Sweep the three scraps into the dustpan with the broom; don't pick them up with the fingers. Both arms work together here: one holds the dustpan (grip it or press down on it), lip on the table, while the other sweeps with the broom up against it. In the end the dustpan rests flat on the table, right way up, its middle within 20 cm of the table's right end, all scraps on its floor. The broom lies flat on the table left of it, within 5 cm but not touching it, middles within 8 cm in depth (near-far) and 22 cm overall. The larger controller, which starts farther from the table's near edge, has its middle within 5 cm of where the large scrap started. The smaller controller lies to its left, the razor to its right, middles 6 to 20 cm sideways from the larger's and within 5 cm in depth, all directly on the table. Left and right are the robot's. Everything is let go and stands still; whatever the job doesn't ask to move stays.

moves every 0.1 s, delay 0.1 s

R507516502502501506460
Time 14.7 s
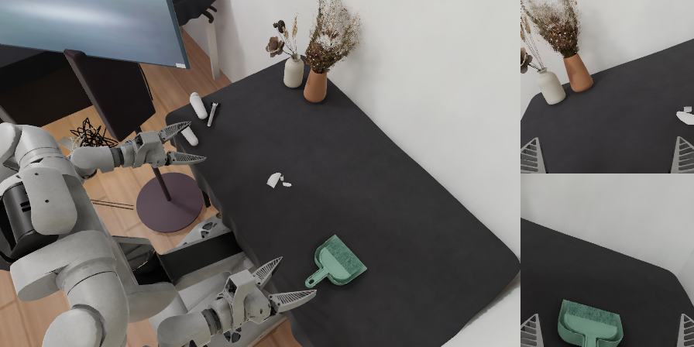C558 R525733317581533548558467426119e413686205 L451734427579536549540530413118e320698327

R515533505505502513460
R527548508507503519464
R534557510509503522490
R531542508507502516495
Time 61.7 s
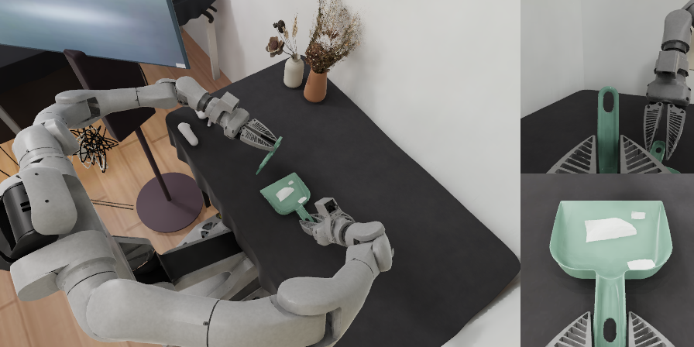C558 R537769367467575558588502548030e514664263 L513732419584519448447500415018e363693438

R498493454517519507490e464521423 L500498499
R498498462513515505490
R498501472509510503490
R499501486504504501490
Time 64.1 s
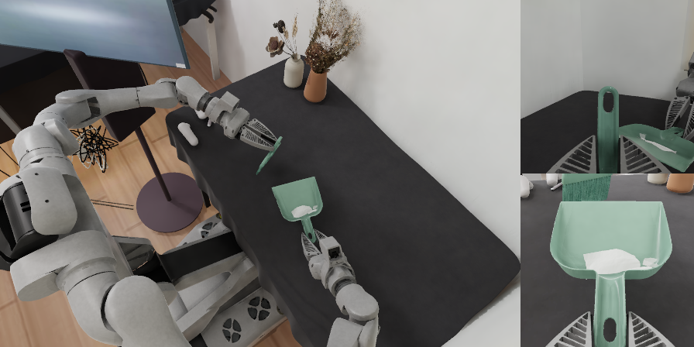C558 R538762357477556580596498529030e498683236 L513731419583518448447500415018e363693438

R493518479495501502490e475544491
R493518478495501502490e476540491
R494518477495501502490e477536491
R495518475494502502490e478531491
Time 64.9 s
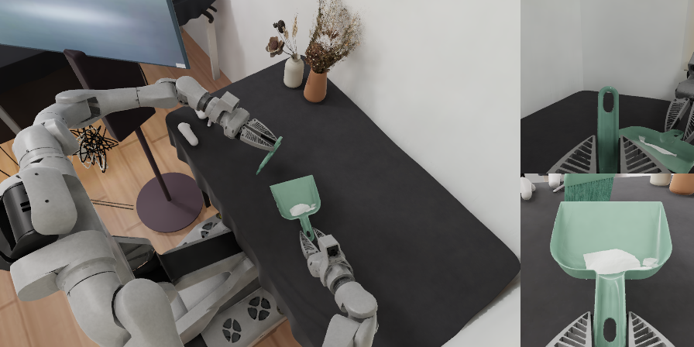C558 R537763358476556580596498529030e495691236 L513731419583518448447500415018e363693438

R498513479496502501490
R502506484497501500490e491507495
R504502488e493508496
R500510485496501501490
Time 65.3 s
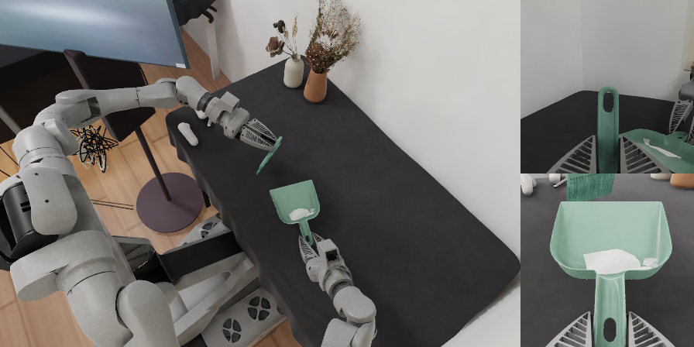C558 R536765356476556579596499529030e493693235 L513731419583518448447500415018e363693438

R502508485496501500490
R505503487497501499490
R502502491
R503498496
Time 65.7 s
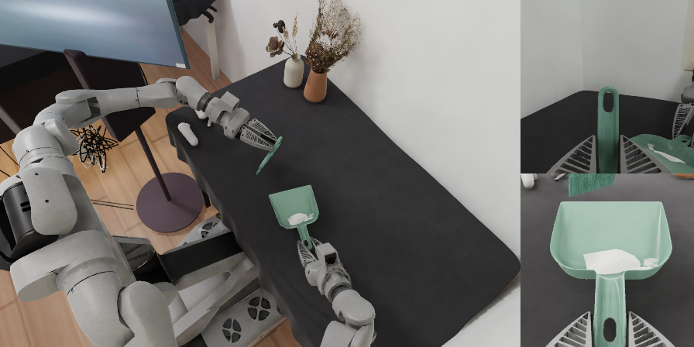C558 R535767353476558578596501528030e492694234 L513731419583518448447500415018e363693438

R503498498
R502498499
R502499500
R502499500
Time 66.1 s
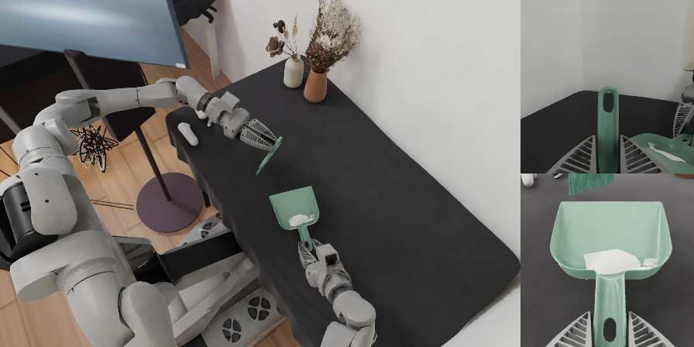C558 R536767352477559577596501528030e492694234 L513731419583518448447500415018e363693438

hold
hold
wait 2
R502499492499505500490 L500500499
R505498485497509499490
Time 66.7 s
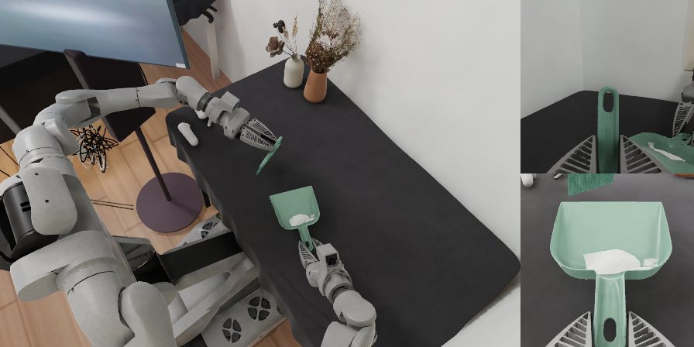C558 R536767352478559578596501527030e491693233 L513731419583518448447500415018e363693438

R505498474495513499490 L506505484501501502490
R506498468495516499490 L513509470503502504490
R506499464494517500490 L522512452505504506490
R497512456492520503490e455503471 L528512441506505507490
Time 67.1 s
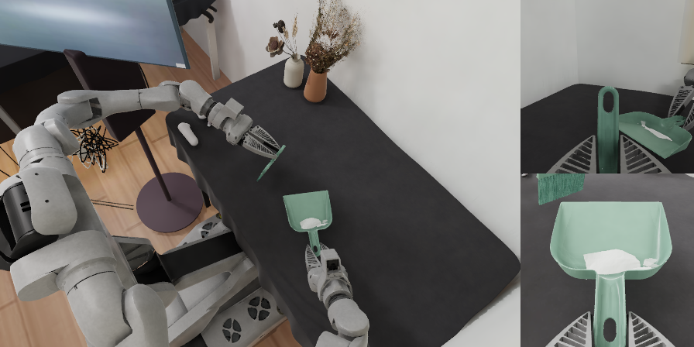C558 R543761346493561579599496512030e487686225 L516735411581524447446499416018e366694438

R492519445489524505490e444517469 L531511435506506507490
R495516438489528505490e437526469 L532509436506506506490e541520495
R499517426487532506490e432529469 L530507435507506506490e546520492
R505517414486535506490e432526471 L528507432507507506490
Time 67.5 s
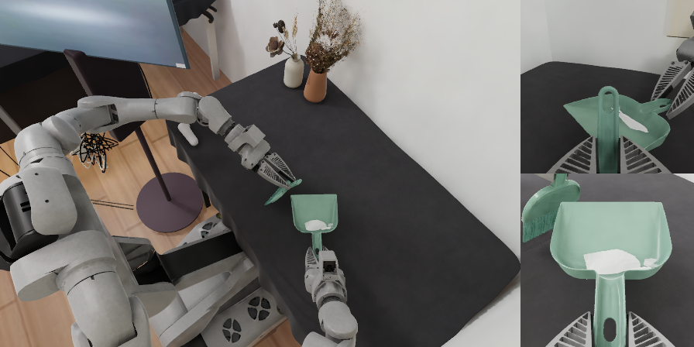C558 R543760343503564577600497498029e478690220 L527743386573538444439499420018e379699438

R506520408486535506490e436521474 L520502430508508506490
R501522415488531506490e446517480 L515496430509509506490
R491524439492522507490 L510494431509510506490
R495512461497517505490 L510494434509509505490
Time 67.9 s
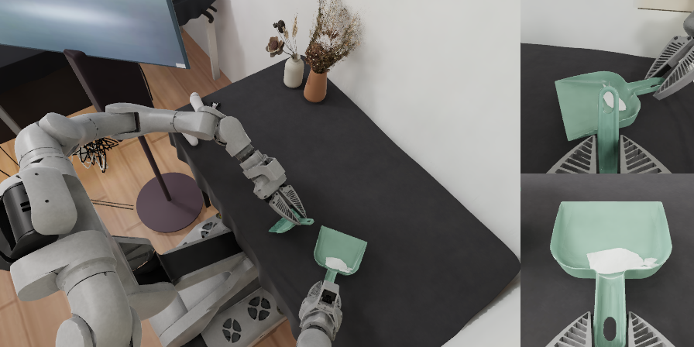C558 R548764315529575560591498459029e460697213 L532748358561552441431499428018e399702434

R502506463497517503490 L515500447509506504490e552499476
R502506463497518503490 L520507457507503503490e547500472
R502505464497518503490 L520514462505502504490
R504503465498517503490 L521516469505501503490
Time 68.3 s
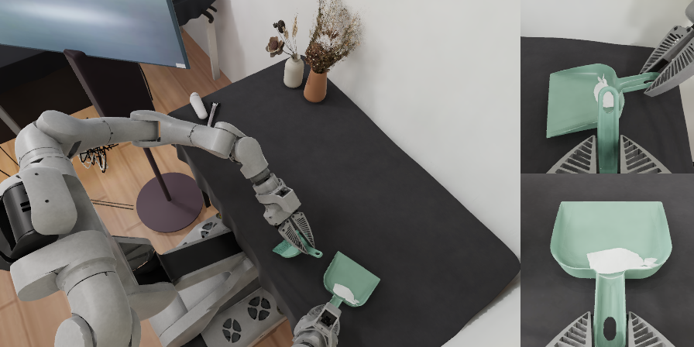C558 R549767298539579547578499438029e452702213 L537752338552563442425501434018e419700425

R505503469498516503490 L520517477505500502490
R506504472497515504490 L517520481504500501490
R506504480497512505490e513498502 L514523485503500501490
R507506486497510505490e519489498 L513524487502500501490
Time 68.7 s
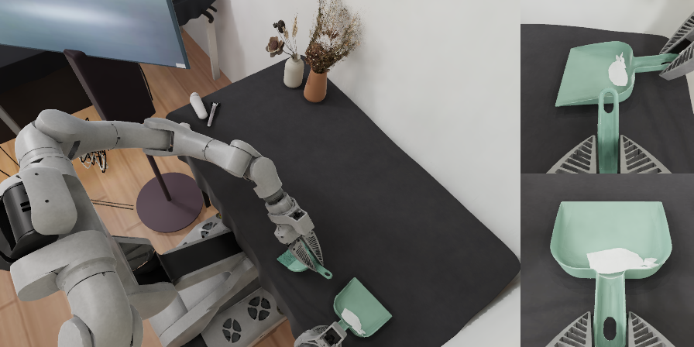C558 R550770285543584533561501421029e451708217 L543762329549569446425502434018e430699416

R507506490496507504490 L512524488502501501490
R504505497497503503490 L512523488503501501490
R504500502e510484493 L511520490
R502500502e504479489 L509517491
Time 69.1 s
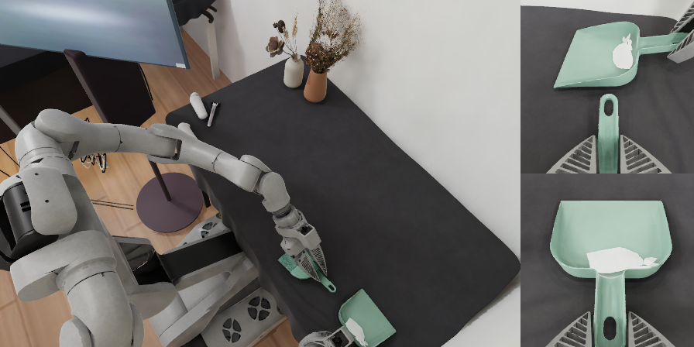C558 R552772282541587527556500417029e456705216 L547771325547571448424502435018e435699410

L506512495
R497502501 L503508496
R498500502e501490495 L502503498
R499500502e501490495 L501501498
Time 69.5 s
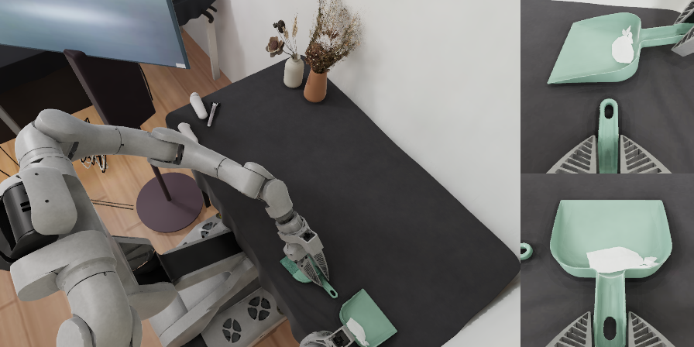C558 R552772282542587527556499417029e456700214 L548775324547571448424503435018e436699407

L501500499
hold
hold
L501499499
hold
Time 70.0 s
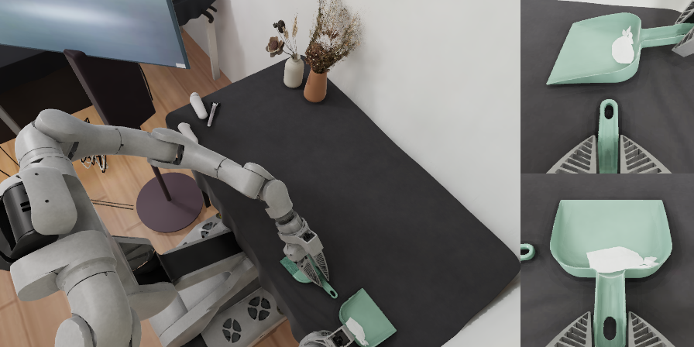C558 R552772282541587527556499417029e457699213 L548776323547571448424503435018e436699407

hold
hold
hold
hold
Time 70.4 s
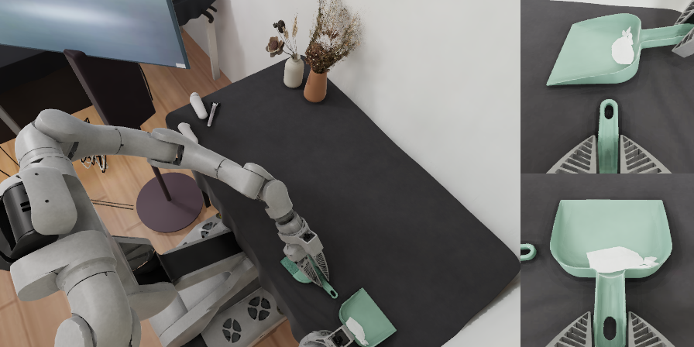C558 R552772282541587527556499417029e457698213 L548775323547571448424503435018e436699407

R500499500500500500540 L501500500501501500532
R500499500500500500540 L501500500501500500532
R500500500500500500537 L501499500500500500528
R500501500500500500510 L500500501500500500506
hold
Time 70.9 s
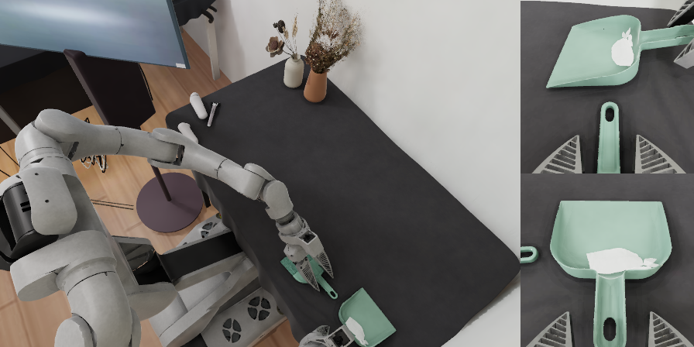C558 R552772282541587527556500417068e457698213 L549775323547571449424504435048e436699407

hold
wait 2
R499497499 L499496502
R498494498 L498492503499500500500
R494485496501500499500 L493482511497498498500
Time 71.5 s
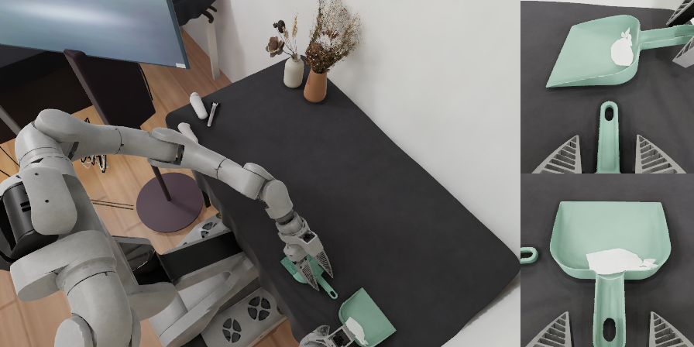C558 R552771282541587527556500417068e456698212 L548774323547571448424504435048e435700408

R489478495502500498500e485487488 L488476518496496497500
R483474495504500496500e470488485 L479482534496488498500
R478475495505500494500 L472487546496482498500
R476474496508501489500 L464496554497477499500
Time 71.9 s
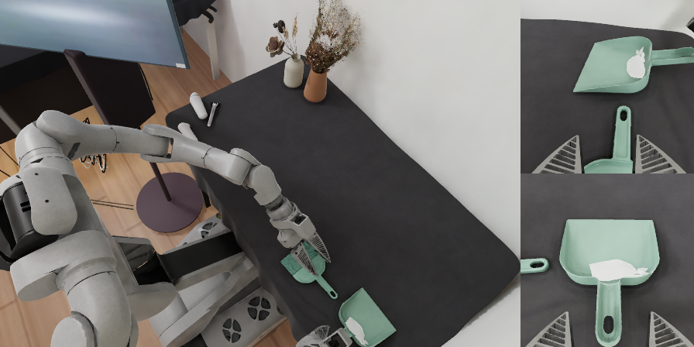C558 R549761280546583531556500417068e447696209 L545764334557566451432504427048e424706415

R476471499511501485500e413509499 L460501556497475499500
R473471501513501482500e396503510 L458503554496475499500
R473472500513502481500 L458503552496475499500
R477480500511502487500 L459502552497475499500
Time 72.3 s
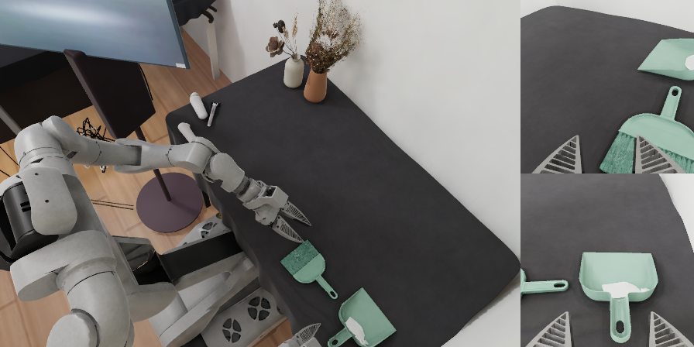C558 R541749281564565542556499417068e417698210 L533759360575561473463504407048e398722414

R485485498507502491500 L459501550496475499500
R493493498503501495500e473503518 L461500551497475498500
R497497499e489508513 L461500551498475498500
L459503552498476499500
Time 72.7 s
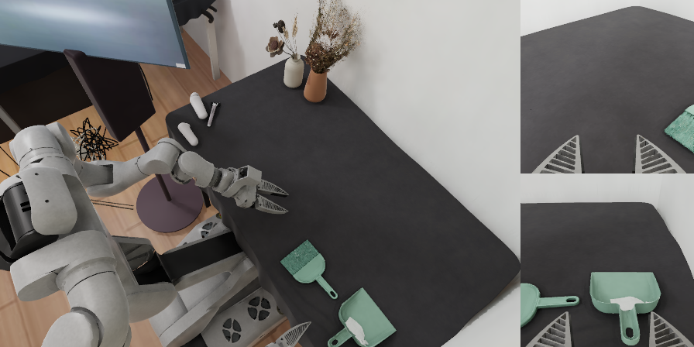C558 R536744280571553546554500416068e395697218 L518757387582556504503502400048e375733399

R500499502 L457506554498476500500
L456508556498476501500
L455508556498477501500
Re500507505 L455508556498477501500
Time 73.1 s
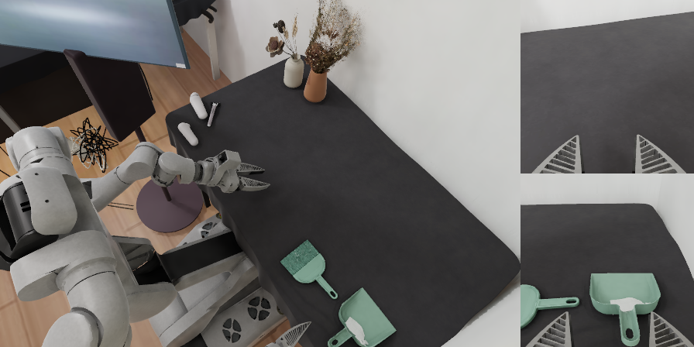C558 R536744281571553546554500416068e395698219 L503758408578557527532501405048e363737385

Re500508506 L456509557499476501500
L456508557499476501500
L456508558498476501500
L457507558498477500500
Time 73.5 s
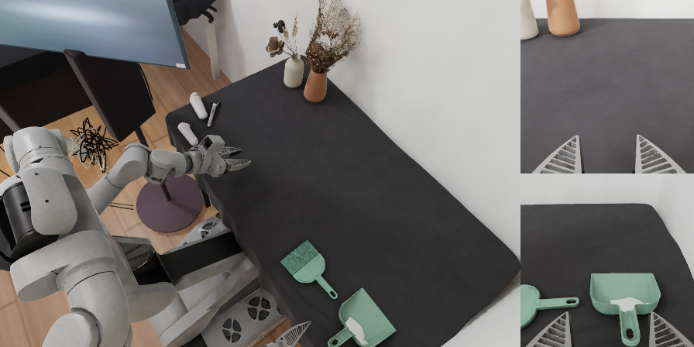C558 R536744281571553546554500416068e395700221 L485761433564558551562501421048e358737373

L457507558498477500500e509502482
L457508559498476501500
L460506558498476500500
L460505558499477499500
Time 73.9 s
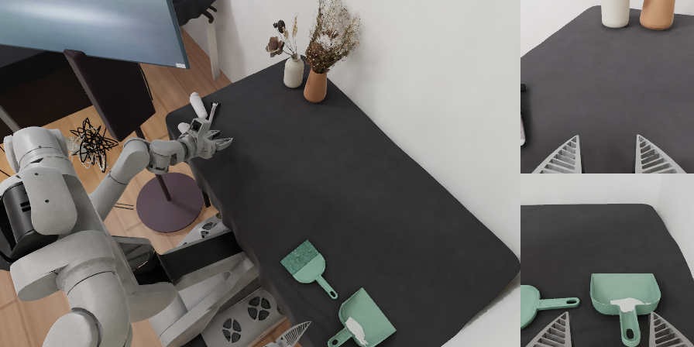C558 R536744281571553546554500416068e395700221 L464765460540560569586501449048e363738366

L460505558499477499500
Re500505504 L478503534499486500500e517502506
Re500505504 L490500519499492499500
L487500521500492500500
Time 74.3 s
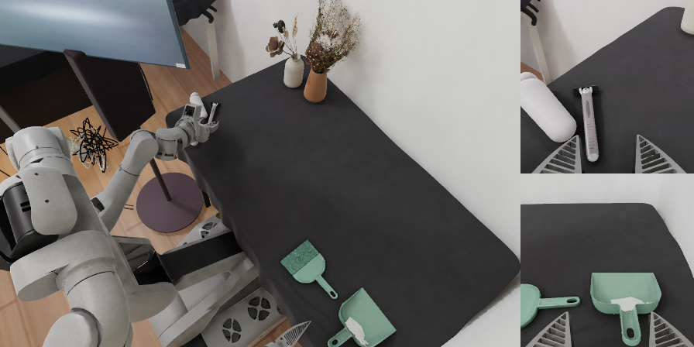C558 R536744281571553546554500416068e395701221 L453766476524561576595501469048e371739366

L491500515500494500500
L499500505
hold
hold
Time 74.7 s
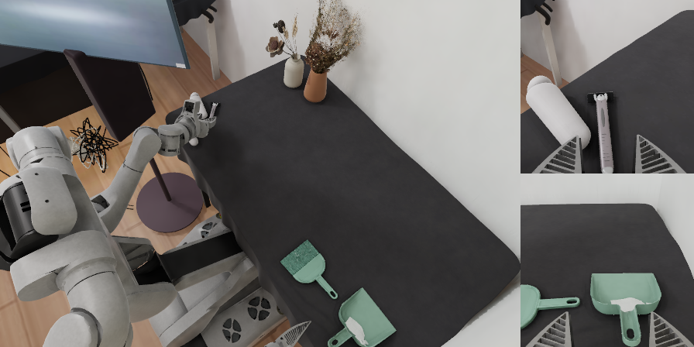C558 R536744281571553546554500416068e395701222 L451766480520561577597501474048e374739367

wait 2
L501505509498498500500
L502511517496497501500
L507516525494496501500
L511520531492494501500
L512515525493495500500
